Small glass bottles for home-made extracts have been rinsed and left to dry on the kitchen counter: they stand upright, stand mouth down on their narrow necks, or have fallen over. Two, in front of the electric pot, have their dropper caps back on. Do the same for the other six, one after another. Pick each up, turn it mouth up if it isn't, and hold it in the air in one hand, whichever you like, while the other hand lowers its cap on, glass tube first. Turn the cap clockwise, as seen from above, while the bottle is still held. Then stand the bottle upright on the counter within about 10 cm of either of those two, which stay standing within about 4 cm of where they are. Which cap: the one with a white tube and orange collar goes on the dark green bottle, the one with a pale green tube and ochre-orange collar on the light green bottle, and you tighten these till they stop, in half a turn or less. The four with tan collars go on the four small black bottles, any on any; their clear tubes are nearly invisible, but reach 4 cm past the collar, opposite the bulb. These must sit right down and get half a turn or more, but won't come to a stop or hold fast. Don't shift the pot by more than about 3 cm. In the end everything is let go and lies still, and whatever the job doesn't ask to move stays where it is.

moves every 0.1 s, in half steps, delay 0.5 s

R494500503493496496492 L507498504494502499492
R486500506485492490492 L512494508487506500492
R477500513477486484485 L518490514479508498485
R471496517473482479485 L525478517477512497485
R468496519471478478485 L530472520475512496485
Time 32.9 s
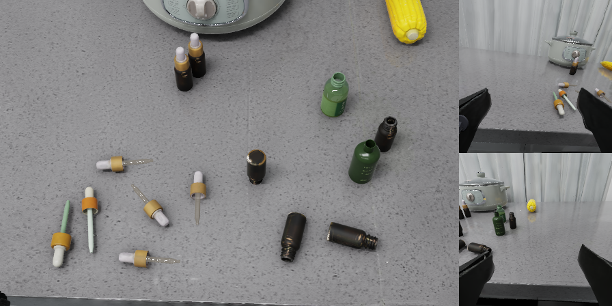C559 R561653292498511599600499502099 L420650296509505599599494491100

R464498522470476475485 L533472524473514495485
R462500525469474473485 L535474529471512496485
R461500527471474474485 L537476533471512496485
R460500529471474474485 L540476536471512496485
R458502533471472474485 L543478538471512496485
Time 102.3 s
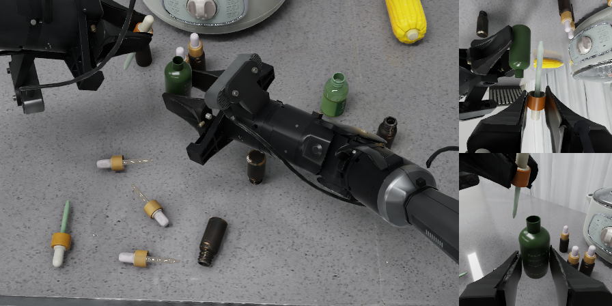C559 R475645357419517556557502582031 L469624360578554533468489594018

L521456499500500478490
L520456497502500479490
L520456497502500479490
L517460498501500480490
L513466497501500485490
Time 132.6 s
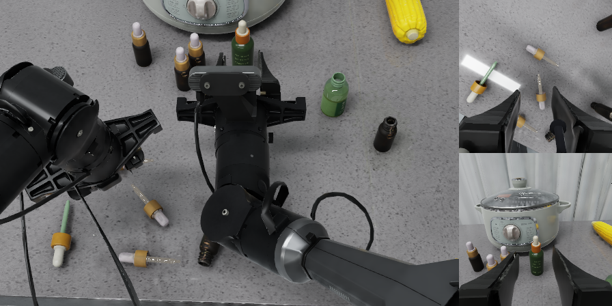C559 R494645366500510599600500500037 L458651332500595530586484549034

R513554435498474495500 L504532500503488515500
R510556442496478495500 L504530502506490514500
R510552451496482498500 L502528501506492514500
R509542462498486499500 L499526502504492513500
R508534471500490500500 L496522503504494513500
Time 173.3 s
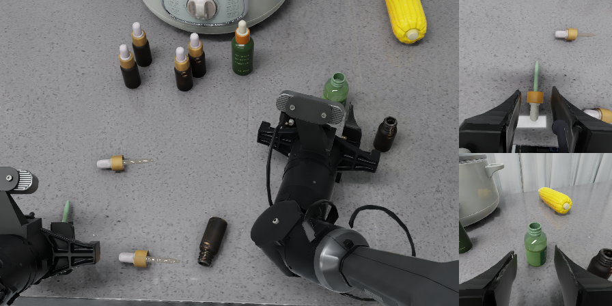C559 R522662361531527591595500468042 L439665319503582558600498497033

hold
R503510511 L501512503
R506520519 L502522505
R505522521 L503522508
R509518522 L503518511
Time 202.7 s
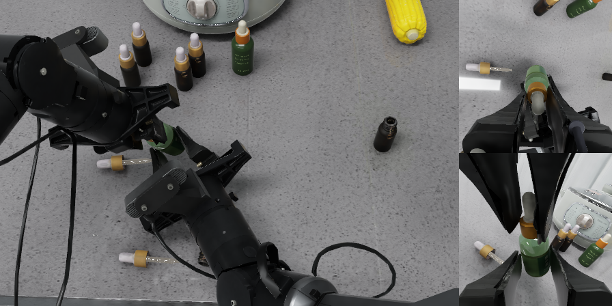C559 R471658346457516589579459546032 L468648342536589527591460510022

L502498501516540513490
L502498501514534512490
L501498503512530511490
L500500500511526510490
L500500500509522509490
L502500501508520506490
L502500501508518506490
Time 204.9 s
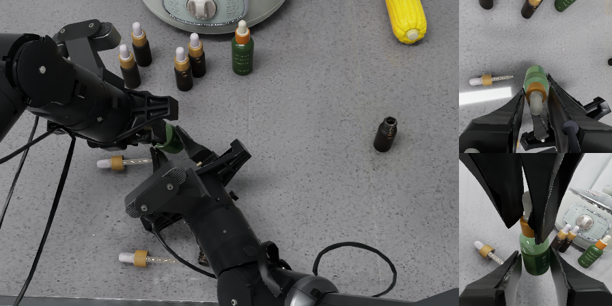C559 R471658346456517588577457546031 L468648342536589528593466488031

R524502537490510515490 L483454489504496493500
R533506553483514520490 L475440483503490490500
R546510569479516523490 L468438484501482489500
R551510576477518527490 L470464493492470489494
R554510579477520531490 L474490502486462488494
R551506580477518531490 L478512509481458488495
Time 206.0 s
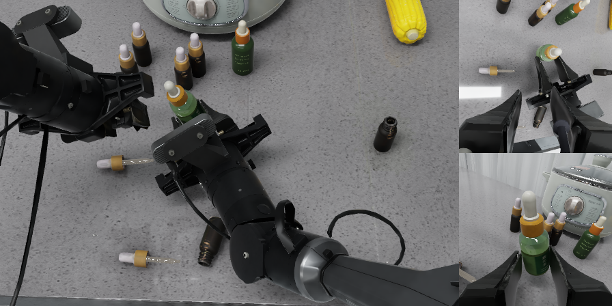C559 R478660359462523590588478542031 L463638341538587532591458506032

R525520535494508515490 L482546509474456493500
R515526523498506508490 L483544511475456492500
R509522514 L484544510477456493500
R508510511 L484544510477456493500
R511496510505502503490 L484542510476456494500
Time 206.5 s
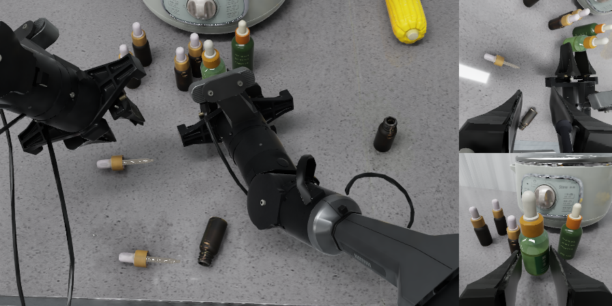C559 R486662372468527591594500534031 L462642342536589530581455537031

R509496509 L482542509476456494500
R510496507504502502514 L482542509476456494500
R512496508504504502513 L480542508478456495500
R512494506501504503508 L480542508478454495500
R512494506 L480542508477454497500
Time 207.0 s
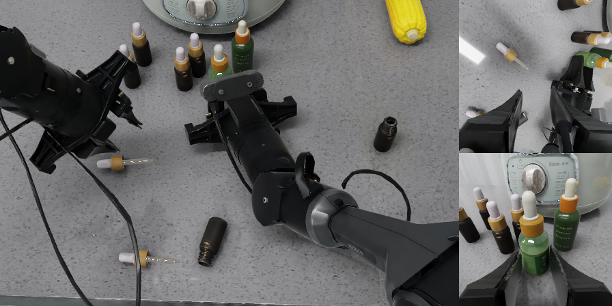C559 R487669375469529590595504532031 L460649344534591525562458566031

R518484487 L479542505477454497500
R525474465 L479540505477454497500
R526466446490498506500 L479540505479454496500
R520462434483492511500 L479540505479454498500
R511472436470486518492 L478540504479454498500
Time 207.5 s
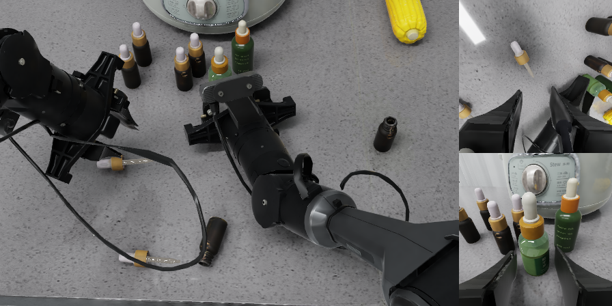C559 R487669375468528591595504532042 L458655345531592522537467587031

R503488438461484518492 L479540502479454498500
R506502445453488516500 L481530502485468499500
R508510446449492512500 L484522496490484502500
R511514445445496510500 L485516494494494503500
R509516444444500507500 L488514494494498503500
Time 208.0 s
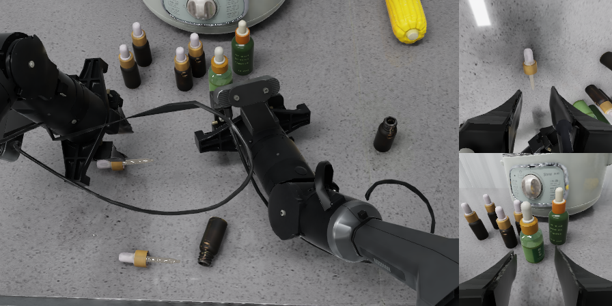C559 R490663367465531589594510533041 L457660347529594519506479597031

R507510447445504506500 L488512494494498503500
R506508449447510502500 L488512494495498504500
R509512448447514498500 L490510493
R505514446446516495500 L493508492
R501516442446518490500 L496504495
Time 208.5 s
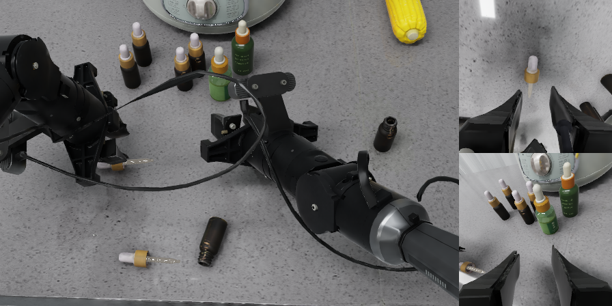C559 R490661356455552573589530534035 L455663348528594518490484598031

R498518438447518489500 L497500496
R497522436447522486500
R495528435447524484500
R495534435449526481500
R497536436454524481500
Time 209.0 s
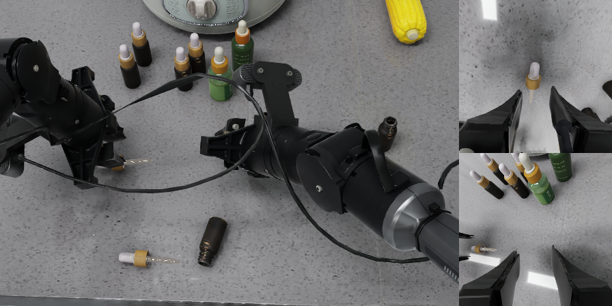C559 R491660347459573555591539515035 L454665348526595517489486598031

R501536442460520482500
R503534450466516483500
R505532455472514484500
R509530460475512483500
R511530461477510484500
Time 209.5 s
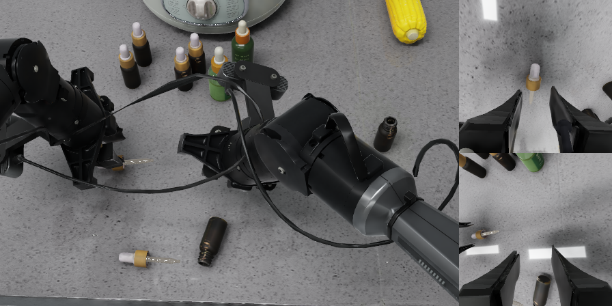C559 R488659337471588538593535491035 L454665348526595517489486598031

R511530461477510484500
R511530461477510484500
R512528463479508485500
R516526470482504486500
R517526475484502487500
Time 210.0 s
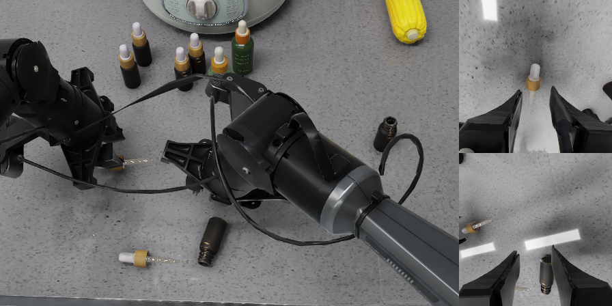C559 R486660332479593529593528477035 L454665348526595516489486598031

R518526478484500487500
R518526478485500486500
R519526476487500486500
R515522479488500489500
R512514486492500494500
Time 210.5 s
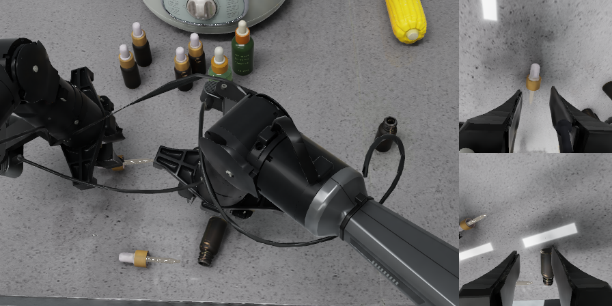C559 R484661329483595526592525471035 L454665348526595517489486598031

R509512491494500495500
R505508494
R503506495
R502502496
hold
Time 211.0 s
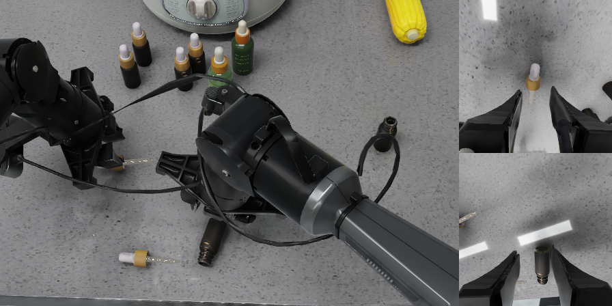C559 R486662327487597522593520469035 L454665348526595517489486598031

hold
R496514498 L504512500
R496522498 L504522500500502500500
R496524500 L504524500
R492522503 L506522505
R491518504 L508522506
R491518504 L508524506
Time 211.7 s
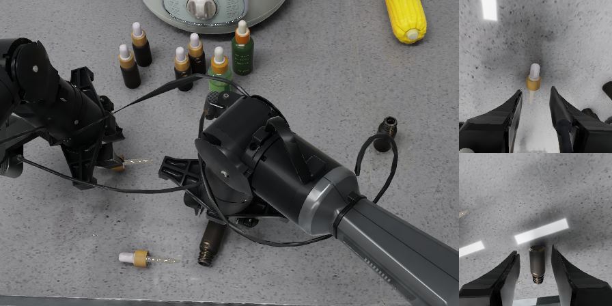C559 R487664326489597520593517469035 L454665348526595516489486598031

R494512503 L511522505501504498500
R494512503 L511522505
R494512503 L512522504
R495510504 L513520505
R495506504 L513516505
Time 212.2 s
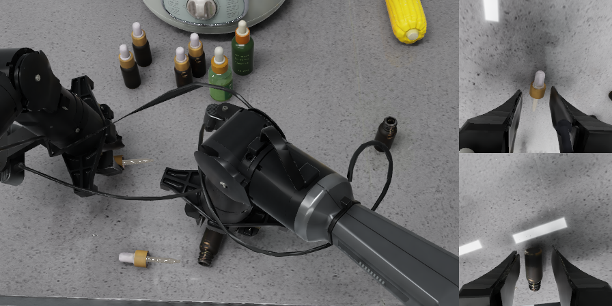C559 R487668326489598519594516469035 L453668347525595516488487598031

R495502504 L513510505
R495500506 L512508502
R495500504 L512508502
R497500505 L512508502
R498498504 L510506503
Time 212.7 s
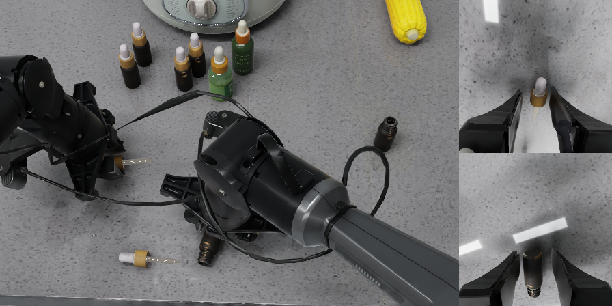C559 R486671325489598518594516469035 L453671347525596516489487599031

L506504501
hold
hold
hold
hold
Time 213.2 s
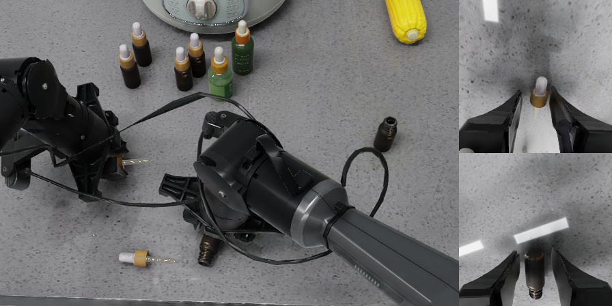C559 R486671326488597519594517469035 L454672347526595516490487599031

R500500500502498501492 L500500500500500500492
R500500500502498501492 L500500500500502500492
R500500500500498500485 L500500500500502500485
R500498500500498500485 L500500500500500500486
R500498500500500500486 L500500500500500500488
R500498500500500500487 L499500502500500500492
R500498500500500500492 L499500502500500500492
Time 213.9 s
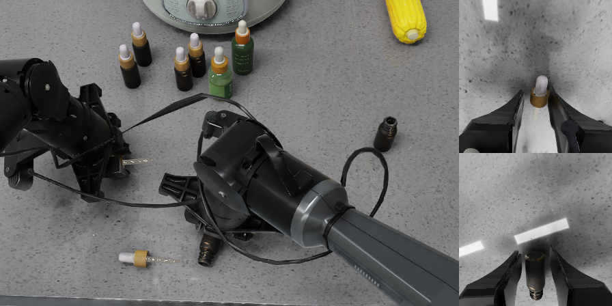C559 R486672326488597520593517469030 L455672347526595516490486599025

R500498500500500500492 L499500502500500500492
R501474498499502502492 L498476499
R499450497498502504490 L499450497501502503490
R493444496491510513490 L497442487504512509490
R485450494484516523490 L495442475510522516490
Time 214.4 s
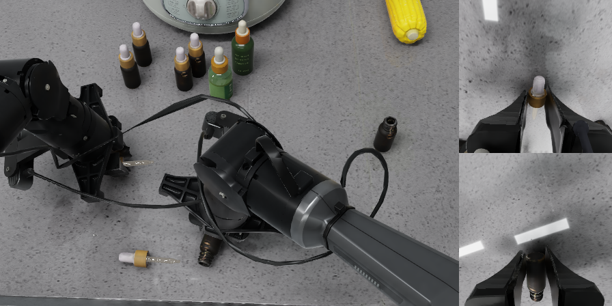C559 R486672326488597520593518469021 L455672347526595516491486599019

R482464495476522533490 L492450467514532521490
R479472496473526535490 L490458463517538524490
R477474497472528537490 L488466462518540527490
R474474498472528537490 L486472461517540529490
R471474499469530538490 L485472463517540529490
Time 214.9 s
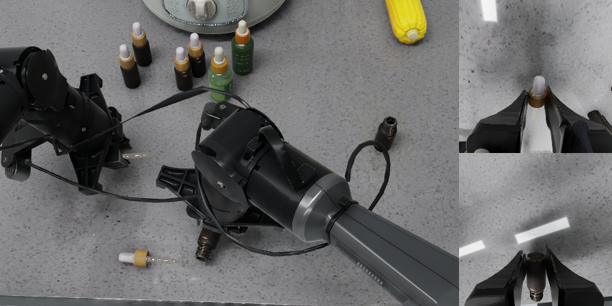C559 R485667326487597518593519467021 L455667347526595516494485599019

R470474498469530538490 L484472465517540529490
R467474499466528539490 L484472465517540529490
R467474499466528539490 L483474467516540531490
R464474500464528540490 L483474468517540532490
R464472500464528540490 L482474470517540532490
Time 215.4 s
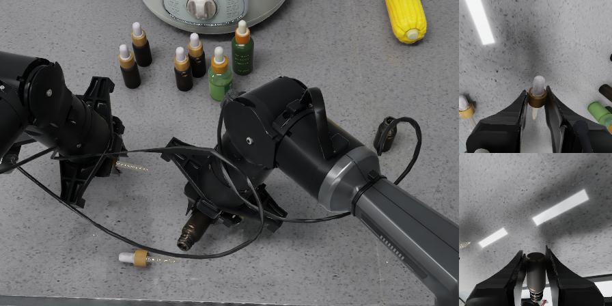C559 R482663325469595506580530449021 L456659340517596521522476595019

R462472499462528539490 L481474472517540532490
R463472497461528541490 L481476472517540532490
R463472497461528541490 L481476472519540532490
R462472499458528542490 L482476475519538532490
R462468499458528542490 L482476477519538532490
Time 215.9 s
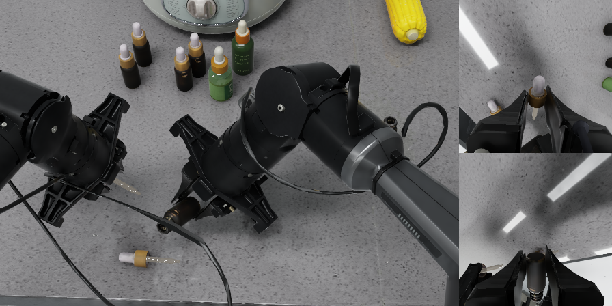C559 R478659326450586497562534429021 L456654332509596527550472582019

R464466500458528542490 L481476479519540532490
R464464500457526541490 L481476481521540533490
R462462499456526542490 L482474482521540533490
R462460499456526542490 L484474483522540532490
R465458498457524541490 L484476487522536532490
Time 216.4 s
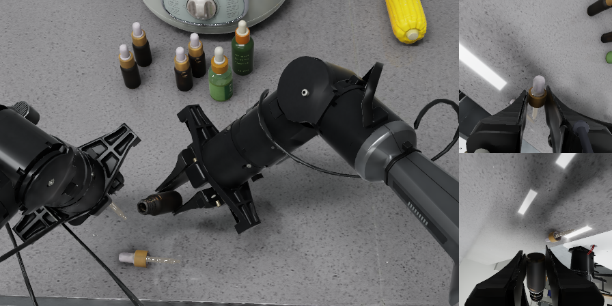C559 R473657326432573490542527413021 L455649324504593536574473561019

R471460499465518534490 L484484496518526527490
R475460501466516532490 L486490506512514520490
R478460500467516533490 L486496513508508515490
R476460499466516532490 L487498516507504513490
R480462499472512528490 L487500516507502513490
